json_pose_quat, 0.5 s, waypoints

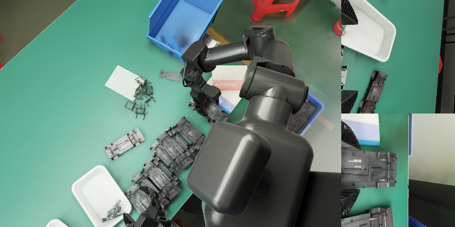R 87 -282 94, -58 22 -79, 36 93 0, 68. L 266 219 221, 80 -14 -58, -17 -99 2, 105. Camera 172 34 1224, 8 -19 -98, -93 -37 0
{"right": {"position": [0.087, -0.282, 0.094], "rotation": [0.320, -0.172, -0.930, -0.059], "gripper": 0.068}, "left": {"position": [0.266, 0.219, 0.221], "rotation": [0.045, 0.886, -0.070, 0.457], "gripper": 0.105}}

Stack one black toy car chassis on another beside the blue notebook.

{"right": {"position": [0.089, -0.281, 0.059], "rotation": [0.317, -0.174, -0.931, -0.049], "gripper": 0.045}}
